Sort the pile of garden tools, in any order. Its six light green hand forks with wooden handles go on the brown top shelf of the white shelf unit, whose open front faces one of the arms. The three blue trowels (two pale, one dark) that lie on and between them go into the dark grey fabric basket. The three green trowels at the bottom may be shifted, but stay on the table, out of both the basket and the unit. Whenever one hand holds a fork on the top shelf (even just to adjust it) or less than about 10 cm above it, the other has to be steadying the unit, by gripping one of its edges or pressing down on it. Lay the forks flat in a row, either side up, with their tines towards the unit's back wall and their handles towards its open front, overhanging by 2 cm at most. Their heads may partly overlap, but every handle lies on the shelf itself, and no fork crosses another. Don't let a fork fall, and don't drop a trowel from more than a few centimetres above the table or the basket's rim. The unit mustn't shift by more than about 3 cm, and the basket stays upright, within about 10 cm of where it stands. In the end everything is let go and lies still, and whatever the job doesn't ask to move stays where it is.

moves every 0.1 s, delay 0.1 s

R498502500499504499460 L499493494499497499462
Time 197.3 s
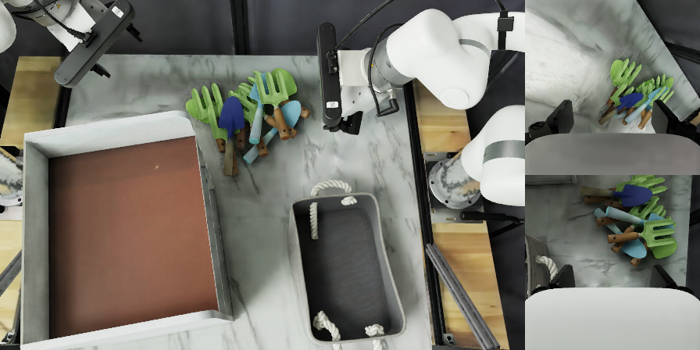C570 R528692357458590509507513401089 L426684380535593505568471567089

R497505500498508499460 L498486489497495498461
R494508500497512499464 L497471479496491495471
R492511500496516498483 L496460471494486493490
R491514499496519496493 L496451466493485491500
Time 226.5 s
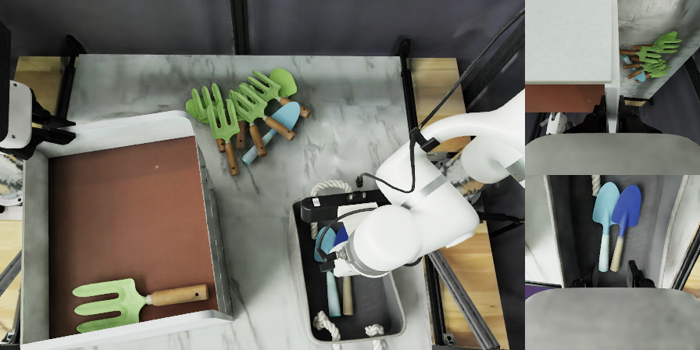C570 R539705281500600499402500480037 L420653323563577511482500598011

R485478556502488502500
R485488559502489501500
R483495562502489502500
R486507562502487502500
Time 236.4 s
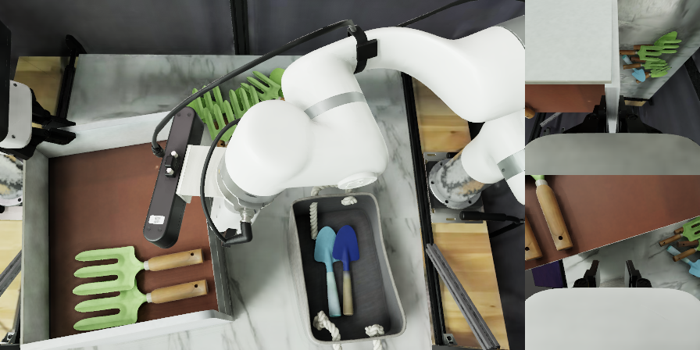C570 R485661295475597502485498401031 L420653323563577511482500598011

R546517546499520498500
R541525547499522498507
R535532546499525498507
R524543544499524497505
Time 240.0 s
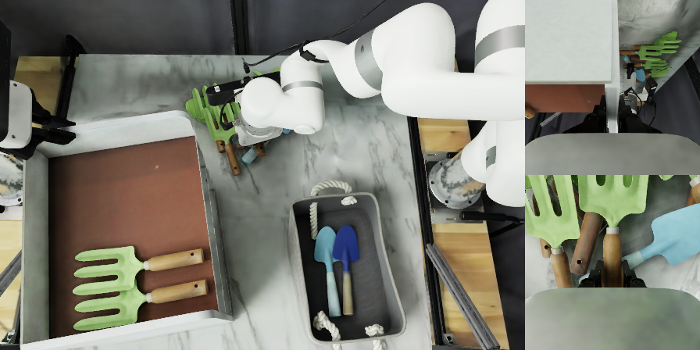C570 R494740359495599515405500469021 L420653323563577511482500598011

R498470498
R498466496
R498460492
R500457489
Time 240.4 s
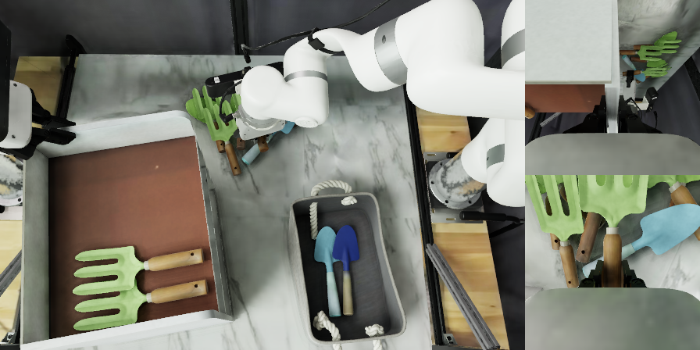C570 R495728358496599515405501469021 L420653323563577511482500598011

R499465491
R499475493
R499488496
R498496499
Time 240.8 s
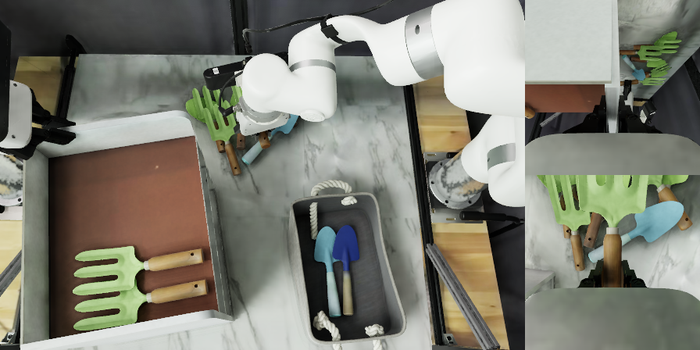C570 R496716355495599515405500469021 L420653323563577511482500598011

hold
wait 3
R498490499500497501490
R497481498500494501490
R494462497501489501490
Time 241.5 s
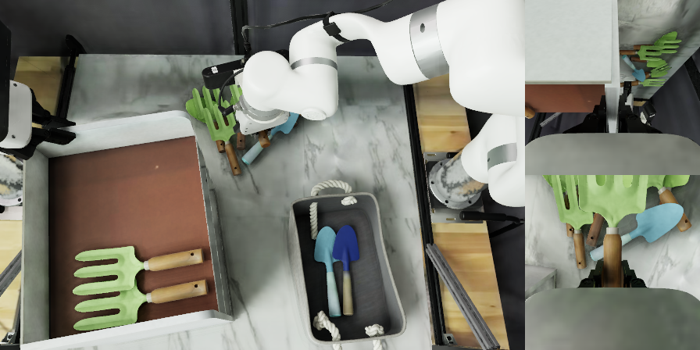C570 R495713354494599515406500466021 L420653323563577511482500598011

R493448496501484502490
R489435495501482504490
R490432495501481503490
R489430494501481503490
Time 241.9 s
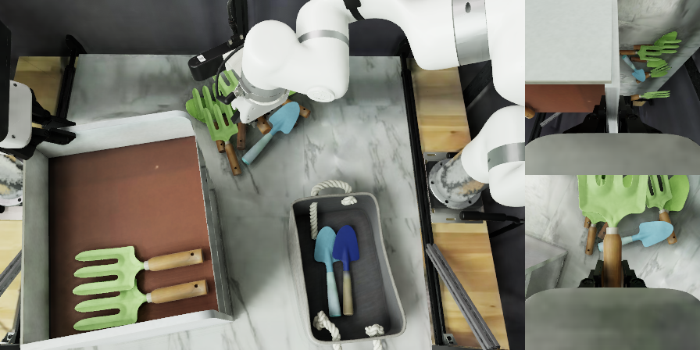C570 R494692352490599514418500443021 L420653323563577511482500598011

R489430494501481503490
R488430494500480504490
R489430495501480504490
R488434490501478504490
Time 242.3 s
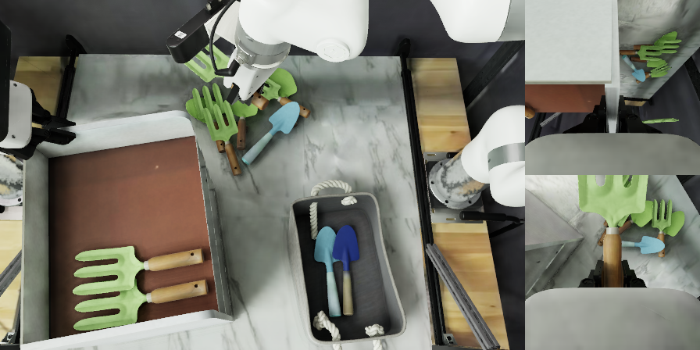C570 R490664350484598510440499420021 L420653323563577511482500598011

R485437482501475504490
R481451467501476503490
R477462453501477503490
R477483444501477502490
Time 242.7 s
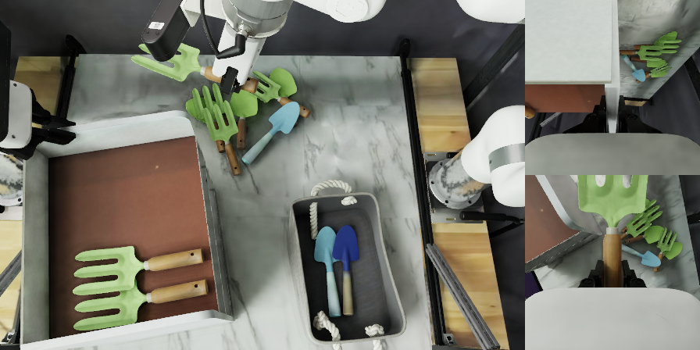C570 R485641339478597504474499403021 L420653323563577511482500598011

R477496440500479503490
R478507439501479502490
R479510438501478502490
R480519442500485501490
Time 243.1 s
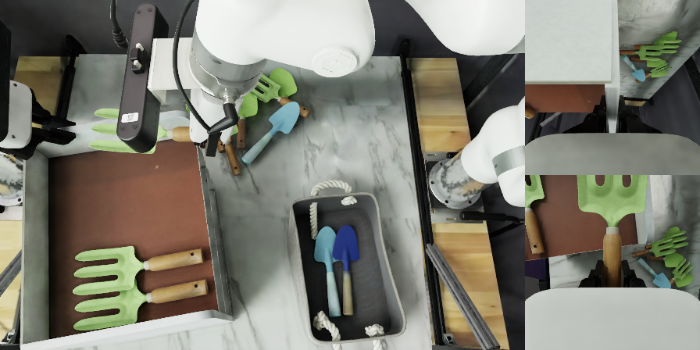C570 R475640313474597498508500400021 L420653323563577511482500598011

R482526447500493500490
R485532454501497499490
R486535459
R488532473
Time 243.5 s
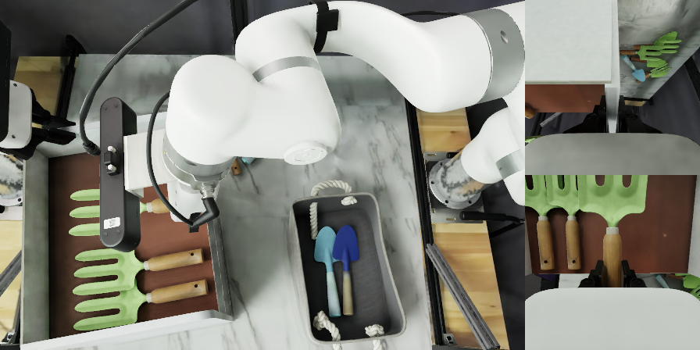C570 R468651291474596495518500402021 L420653323563577511482500598011

R490529486
R492522494
R495519497
R497515499
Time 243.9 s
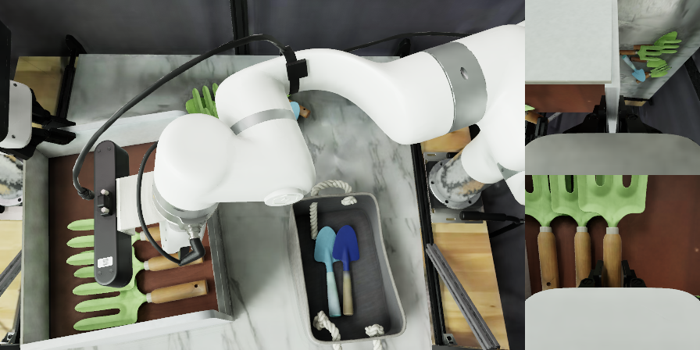C570 R464662285474596495518500402021 L420653323563577511482500598011

R499513500
R500507500500500500514
R501502500500500500511
R501500500500500500509
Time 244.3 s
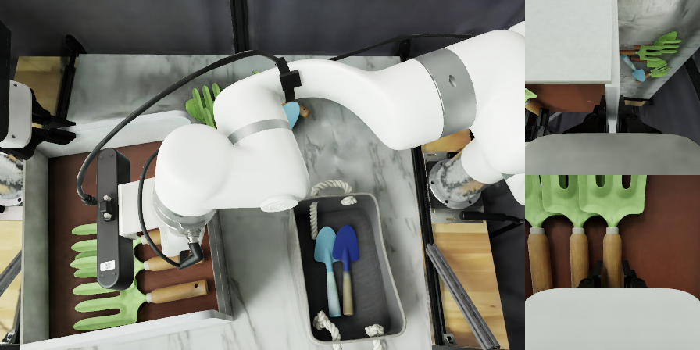C570 R463666285474596495518500402026 L420653323563577511482500598011

hold
hold
hold
hold
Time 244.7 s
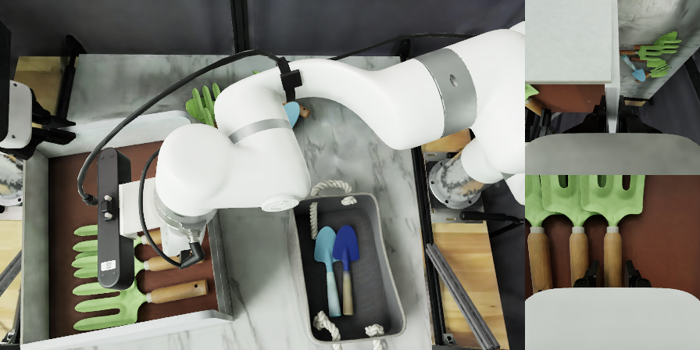C570 R463666285474596495518500402031 L420653323563577511482500598011

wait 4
R501488500
R501476501
R506473506499504501500
R513478511499509501500
R525492522500518500500
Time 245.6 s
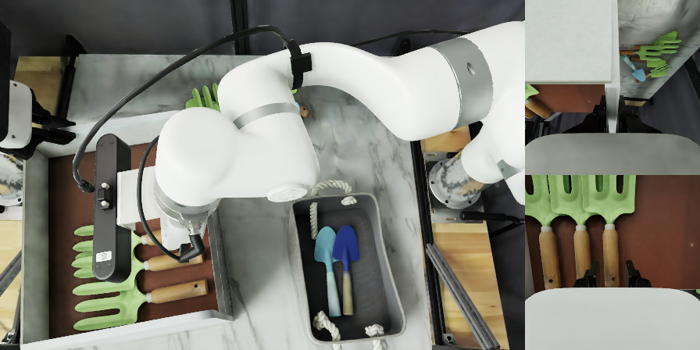C570 R466658287474596496513500401031 L420653323563577511482500598011

R534505529499525499500
R540511533499526498500
R541511534499527499500
R540511533499526499500
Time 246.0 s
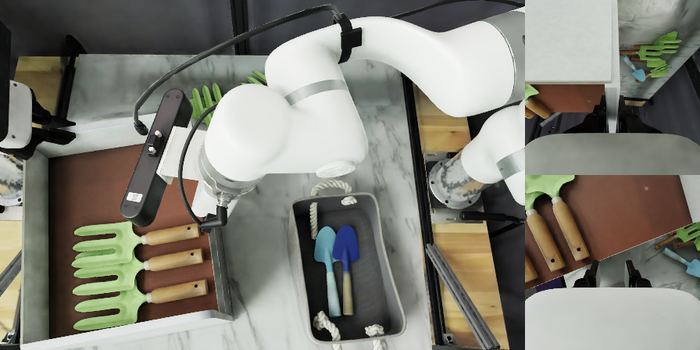C570 R481659301475597506469497405031 L420653323563577511482500598011

R539512533499525498500
R536514532499526499500
R534515532499527499500
R528518530499527498500
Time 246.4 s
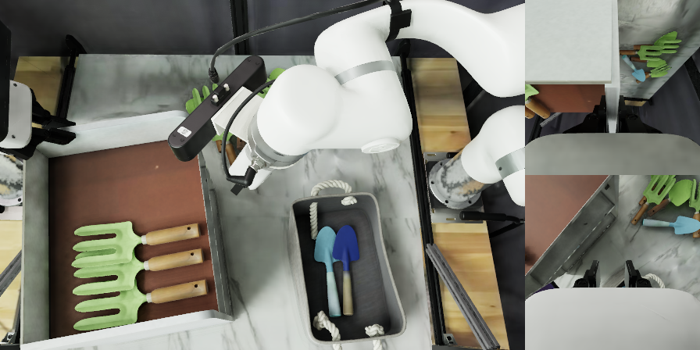C570 R495664313479597512437496422031 L420653323563577511482500598011

R522520529499527498500
R516526529499527499509
R512530529499527499509
R506536528499527498506
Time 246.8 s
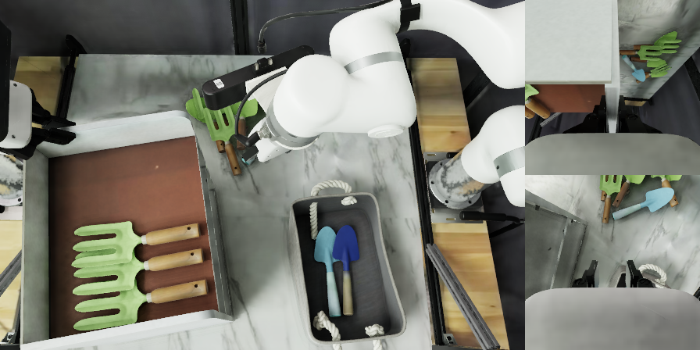C570 R503673325486597518410495456036 L420653323563577511482500598011

R500539527499527498500
R495543526499526498500
R490544524499526498500
R489545523499527498500
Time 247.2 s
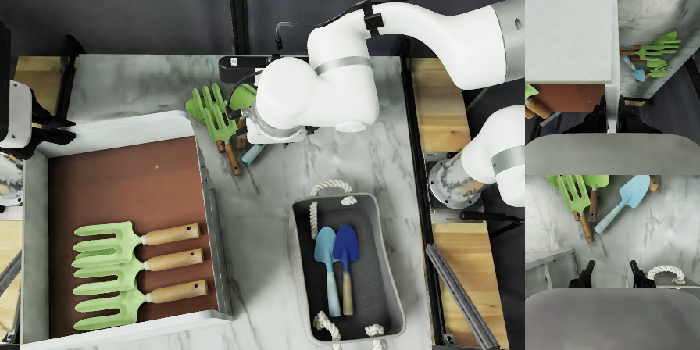C570 R501689337495598520400496497039 L420653323563577511482500598011

R488544523499527498500
R489539520499526498500
R489535517499526498500
R485540517499524499500
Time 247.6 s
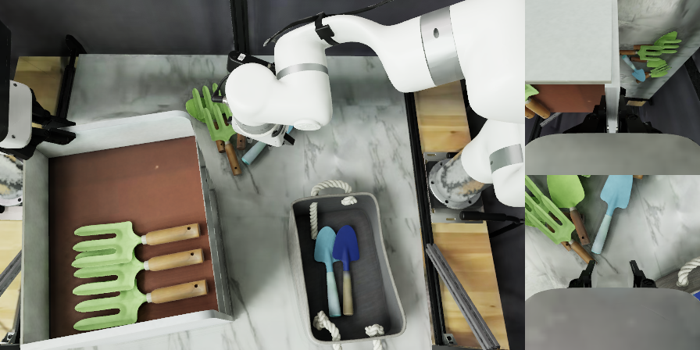C570 R496707345505598518408498539039 L420653323563577511482500598011

R481547518499522499500
R488536513499516498500
R492522508499511499500
R494508504499506501500
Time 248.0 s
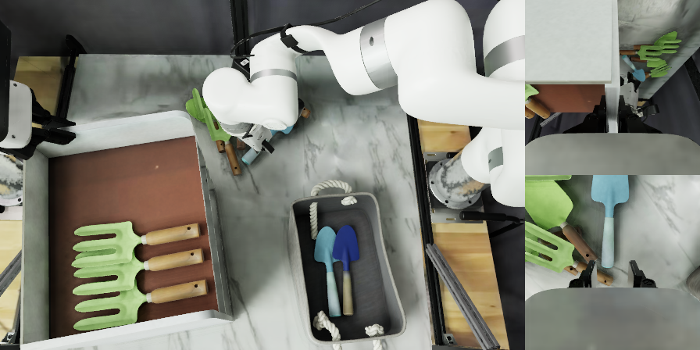C570 R490722351511598514423500564039 L420653323563577511482500598011

R499503502
hold
hold
hold
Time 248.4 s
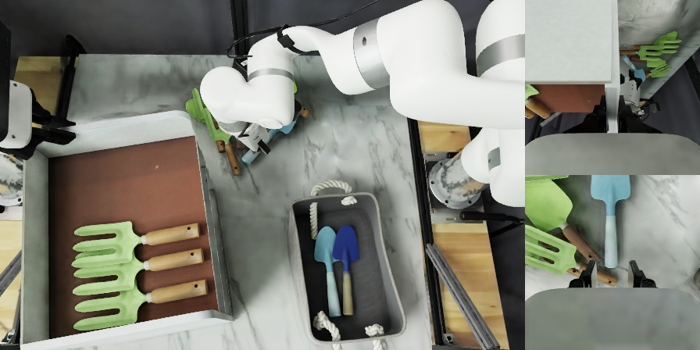C570 R489723352511599513425500567039 L420653323563577511482500598011

hold
R504507506
R509514511
R516525517
R519531522
R517533516
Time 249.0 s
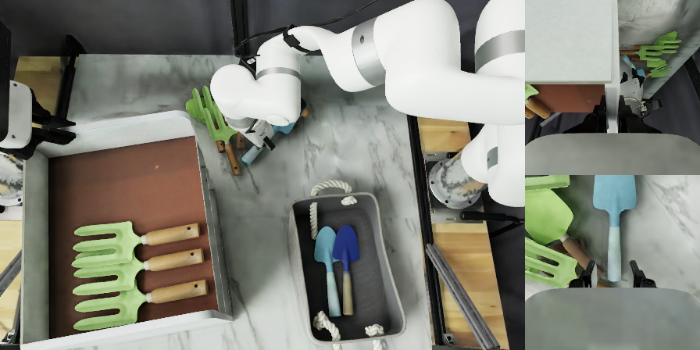C570 R493730358510599513425499566039 L420653323563577511482500598011

R511531508
R506525503
R503520501
R501515500
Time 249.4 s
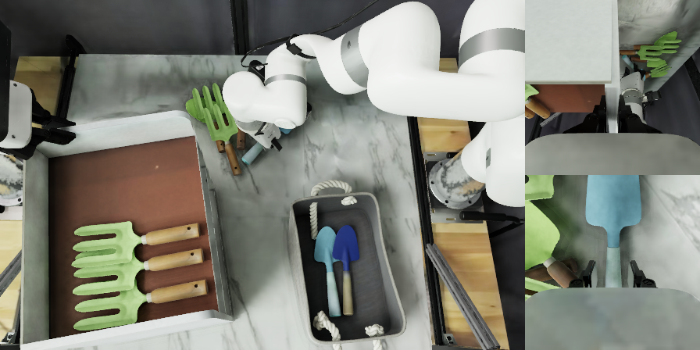C570 R496742361511599513425499567039 L420653323563577511482500598011

R501513500
R501507500501500499461
R501503500501500499461
R499500500500499500474
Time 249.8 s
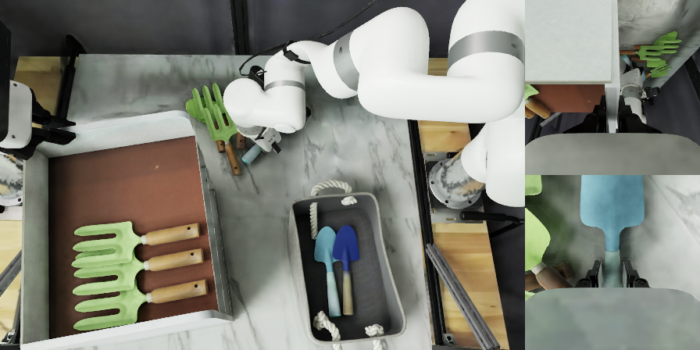C570 R497746361512598514425500567024 L420653323563577511482500598011

R499500500500500500480
R499500500500500500480
R500500500500500500480
R500490500
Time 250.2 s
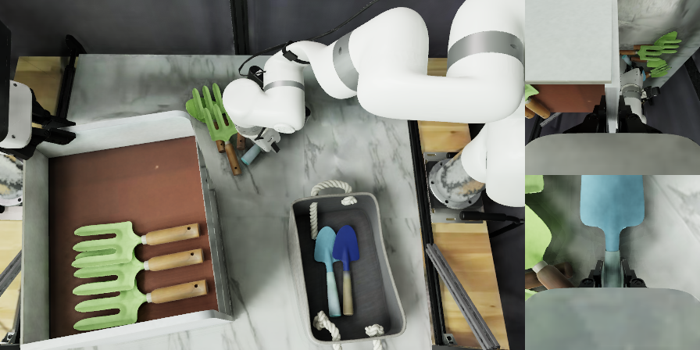C570 R496746361512598514425500566021 L420653323563577511482500598011

R500480500
R497470498
R495466497
R491461494
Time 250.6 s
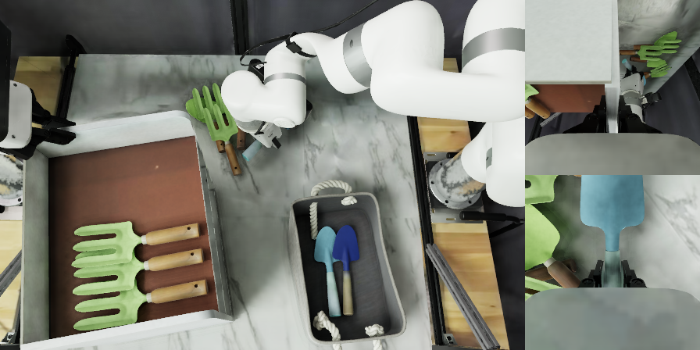C570 R497737361513598513425500567021 L420653323563577511482500598011

R490459491
R490467493
R492476495
R496489497
